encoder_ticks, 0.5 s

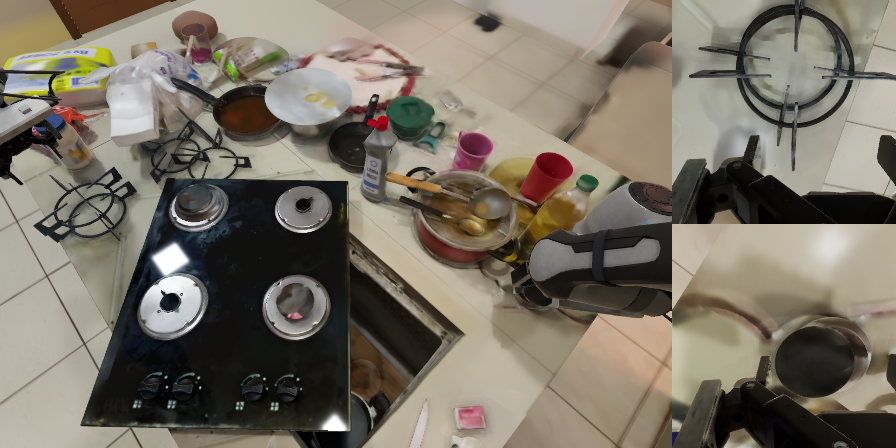R joints -12 16 0 -142 -1 159 -6, 466 -425 29, 1 -1 -100, 9 100 0, 88. L joints 27 42 0 -73 1 114 -33, 656 663 156, -3 0 -100, -85 52 2, 88. Camera 150 0 764, 54 2 -84, 4 -100 0
1913,2226,2051,428,2041,3860,1978,88,2352,2532,2046,1220,2062,3346,1678,88

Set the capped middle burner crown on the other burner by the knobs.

1914,2275,2050,454,2039,3876,1980,88,2352,2532,2046,1220,2062,3346,1678,88
